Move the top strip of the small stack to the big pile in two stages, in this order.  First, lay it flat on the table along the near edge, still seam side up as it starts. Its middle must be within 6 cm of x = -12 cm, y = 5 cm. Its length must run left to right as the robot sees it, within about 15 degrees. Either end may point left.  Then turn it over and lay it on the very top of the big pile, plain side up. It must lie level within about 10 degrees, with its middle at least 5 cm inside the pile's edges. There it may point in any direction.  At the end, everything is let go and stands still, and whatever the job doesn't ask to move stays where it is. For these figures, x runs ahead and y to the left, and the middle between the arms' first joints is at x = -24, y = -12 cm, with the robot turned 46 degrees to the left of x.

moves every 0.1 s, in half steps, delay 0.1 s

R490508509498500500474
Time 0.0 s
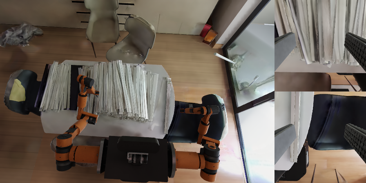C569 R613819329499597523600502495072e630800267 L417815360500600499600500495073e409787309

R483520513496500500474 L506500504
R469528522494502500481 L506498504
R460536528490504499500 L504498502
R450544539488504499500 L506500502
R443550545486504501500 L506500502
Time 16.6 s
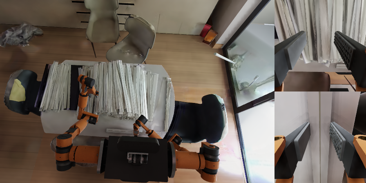C569 R510864292500600500493500400031e572805255 L420813359500600499600500495042e412787310

R499426512504498504500 L544478493499500488500
R499414514506496506500 L552474493499500476500
R499414520517484513500e522498533 L562470492498500470500
R500418526525474523500e550508527 L568468492498500466500
R506426532528472526500 L570470492498500462500
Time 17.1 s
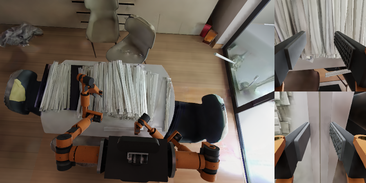C569 R509842296488599511504511401031e575804261 L434806357521598498598479495046e421785312

R504430534530474526500 L568472490500500462500
R506436538529474524500 L568474490500500462500e520502493
R504440540529474524500 L568476490498500462500e510506491
R507448544530474526500 L562480490498502464500
R507450544528474526500 L562480492498500464500
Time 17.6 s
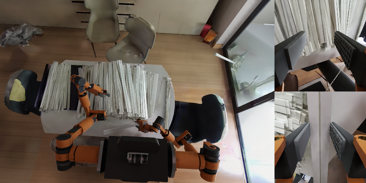C569 R509825307459586530522541412031e594807263 L452799355554584497584446496046e428786310

R511456547527474524500 L564482492498500462500
R507456550529474524500 L564484490498500462500e504522472
R509460554530474526500e598496470 L564486490498500462500e496530464
R509462552528474526500e592492464 L561490488498500464500
R511466553526476527500 L563490488498500462500
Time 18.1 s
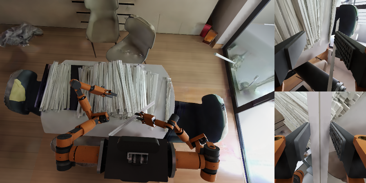C569 R510812320431563537529570435031e620806261 L469795353579561496561421497046e433790303

R511468557527474524500 L566490490498500462500e513528455
R510470560527474524500 L566492490498500464500e503530452
R512472561526476527500e558476503 L565498488498500462500
R510472560526474527500e537482510 L560498490496500466500
R508472564526474527500 L557498489496500470500e503524454
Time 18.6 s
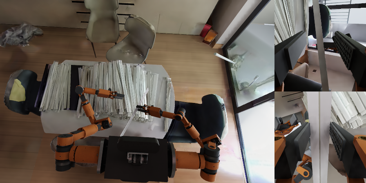C569 R512804335411535529524591465031e637801261 L486794350595530495530405499046e438796291

R510468568524476529500 L554500491498500472500e489528453
R508468564524476527500 L548502491499500476500
R507474558519478523500 L542504494497500480500
R505472550517480521500 L538502494499500482500e488516471
R503474544515484517500 L532502494499500484500e472520472
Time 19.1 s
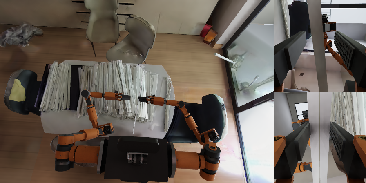C569 R515798352401509513508599491031e632799271 L499793349600508495508400499046e440800283

R502478538513488513500 L526506494497500488500
R502482530511490509500 L522502497499500490500
R501486524506492508500 L520500497500500492500e473512486
R501492512502496504500 L510500497e469512490
R498496502 L500504498
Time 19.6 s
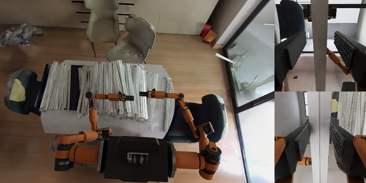C569 R516794359400501506501600499031e625797281 L504794347600500495500400500046e436803278

hold
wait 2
L512498499
L524498499
L534498498e482508493
L538498498e472510494
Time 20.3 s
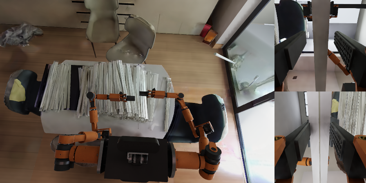C569 R515794359400501505500600499031e624797281 L509793348600500495500400500046e435803277

L532500498
L526500498
L522498499e474506500
L516500499e458508500
L506502500498500500481
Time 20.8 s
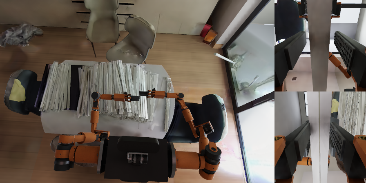C569 R515794359400501505500600499031e624797281 L515793347600500495500400500046e431805276

L502502500498500500481
L500500500500500500488
L500500500500500500495
L500500498500500500495
L500500498500500500495
L500500500500500500505
R500500500502500500490
hold
